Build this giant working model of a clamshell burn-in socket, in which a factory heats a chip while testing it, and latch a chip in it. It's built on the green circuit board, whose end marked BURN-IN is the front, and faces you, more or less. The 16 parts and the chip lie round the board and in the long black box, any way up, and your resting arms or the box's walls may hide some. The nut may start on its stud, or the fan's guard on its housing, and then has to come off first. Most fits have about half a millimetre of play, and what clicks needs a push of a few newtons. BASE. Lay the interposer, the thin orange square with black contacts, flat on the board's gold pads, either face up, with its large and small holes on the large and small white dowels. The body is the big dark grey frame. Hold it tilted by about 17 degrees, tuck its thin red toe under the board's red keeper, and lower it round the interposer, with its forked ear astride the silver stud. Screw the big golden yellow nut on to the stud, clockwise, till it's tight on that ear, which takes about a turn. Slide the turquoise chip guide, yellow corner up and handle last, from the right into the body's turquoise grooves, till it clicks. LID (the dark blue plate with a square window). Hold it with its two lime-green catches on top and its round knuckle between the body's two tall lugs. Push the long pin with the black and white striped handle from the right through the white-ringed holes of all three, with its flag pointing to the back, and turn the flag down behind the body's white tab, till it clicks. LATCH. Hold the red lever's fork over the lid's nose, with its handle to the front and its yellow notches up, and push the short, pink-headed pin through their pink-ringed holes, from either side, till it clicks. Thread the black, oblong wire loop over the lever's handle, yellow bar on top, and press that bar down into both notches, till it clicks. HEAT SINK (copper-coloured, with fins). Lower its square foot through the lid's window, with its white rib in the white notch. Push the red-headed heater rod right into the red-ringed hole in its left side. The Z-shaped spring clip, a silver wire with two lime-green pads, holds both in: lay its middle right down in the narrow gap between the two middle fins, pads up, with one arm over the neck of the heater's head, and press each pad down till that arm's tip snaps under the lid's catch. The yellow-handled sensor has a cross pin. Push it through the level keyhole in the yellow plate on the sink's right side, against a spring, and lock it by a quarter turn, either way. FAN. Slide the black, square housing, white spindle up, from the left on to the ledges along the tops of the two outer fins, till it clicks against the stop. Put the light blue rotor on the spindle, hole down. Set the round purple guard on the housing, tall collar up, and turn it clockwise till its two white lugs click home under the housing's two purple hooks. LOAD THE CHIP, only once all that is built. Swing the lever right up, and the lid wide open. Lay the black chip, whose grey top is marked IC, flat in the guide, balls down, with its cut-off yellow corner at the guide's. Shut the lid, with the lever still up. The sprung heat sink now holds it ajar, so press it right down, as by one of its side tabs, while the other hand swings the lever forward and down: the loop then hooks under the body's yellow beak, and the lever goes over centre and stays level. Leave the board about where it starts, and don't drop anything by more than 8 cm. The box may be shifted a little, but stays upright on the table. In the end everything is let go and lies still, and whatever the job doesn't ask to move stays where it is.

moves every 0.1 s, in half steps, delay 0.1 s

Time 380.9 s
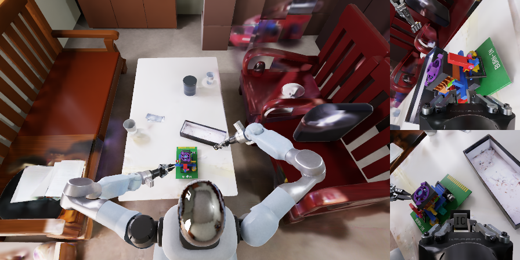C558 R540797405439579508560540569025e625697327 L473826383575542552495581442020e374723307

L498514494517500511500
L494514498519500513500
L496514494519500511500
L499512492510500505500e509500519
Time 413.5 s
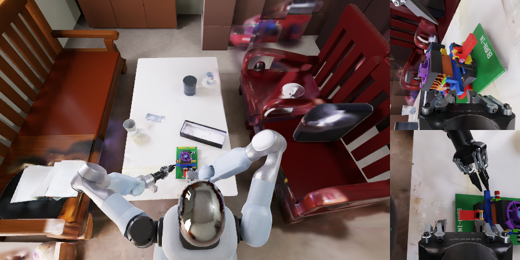C558 R494813360466590527498471596054e584683350 L473829383569540560486589457026e383717322

R511468491 L477442482500500500525
R504488494 L489456489500500498508
R502498494e480476495 L494466494
R502500496e476474494 L494476494
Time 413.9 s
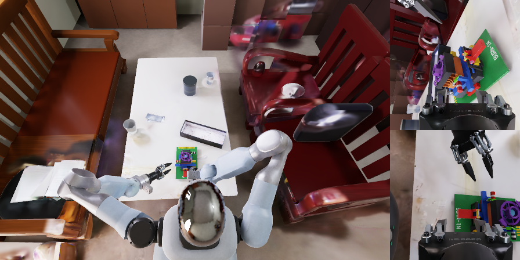C558 R495807358465590527498471596054e585676347 L468819379569540560486589457055e377709312

R504500498 L496480496
R504500498 L498484496
L498486498
L498488496e490498477
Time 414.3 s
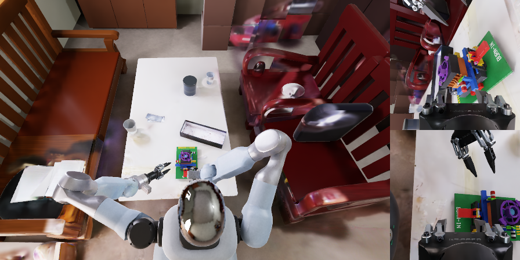C558 R496808358466590527498471596054e583674346 L467815379569540560486589457055e375707308

L496488498e490498477
L498486500
Re488490497 L500488500
Re490490497 L500496498
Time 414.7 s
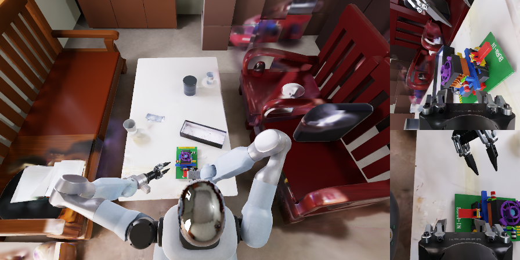C558 R495807358466590527498471596054e583674346 L467813378569540560486589457055e374707305

hold
hold
hold
hold
